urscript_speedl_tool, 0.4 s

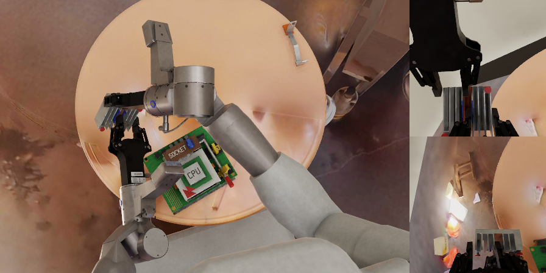R -176 1029 310, -63 76 15, 78 62 8, 34. L -163 1086 287, -13 5 99, 78 62 7, 29. Camera 1304, 0 97 23, 100 0 0

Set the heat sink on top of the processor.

speedl(in_tool([0.001, -0.001, -0.061, 0.00, 0.00, 0.00]), a=5) # right
rq_move(134) # right
speedl(in_tool([0.000, 0.000, 0.000, 0.00, 0.00, 0.00]), a=5) # left
rq_move(198) # left
